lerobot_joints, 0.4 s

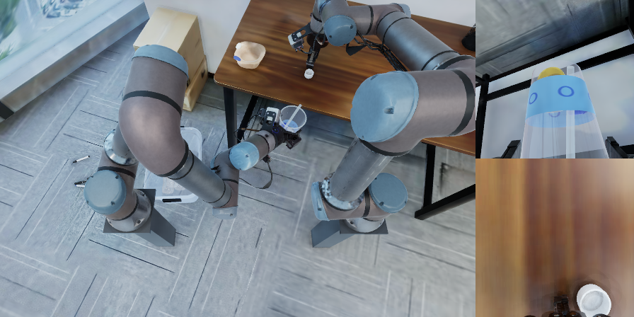R joints 94 -85 104 -109 -90 -66, 497 -241 19, 0 0 -100, -94 34 0, 0. L joints -3 -59 130 -208 -46 -25, 292 -165 -58, 67 -58 -47, 69 72 10, 82. Camera -265 17 834, 42 1 -91, 0 -100 -1
{"right_j1.pos": 94.0, "right_j2.pos": -84.7, "right_j3.pos": 104.2, "right_j4.pos": -109.2, "right_j5.pos": -90.3, "right_j6.pos": -65.5, "right_grip.pos": 0, "left_j1.pos": -2.6, "left_j2.pos": -59.4, "left_j3.pos": 129.5, "left_j4.pos": -208.5, "left_j5.pos": -46.2, "left_j6.pos": -24.6, "left_grip.pos": 93}

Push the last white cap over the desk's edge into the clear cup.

{"right_j1.pos": 98.2, "right_j2.pos": -93.0, "right_j3.pos": 112.9, "right_j4.pos": -109.5, "right_j5.pos": -90.3, "right_j6.pos": -61.3, "right_grip.pos": 0, "left_j1.pos": -2.6, "left_j2.pos": -59.4, "left_j3.pos": 129.5, "left_j4.pos": -208.5, "left_j5.pos": -46.2, "left_j6.pos": -24.6, "left_grip.pos": 93}
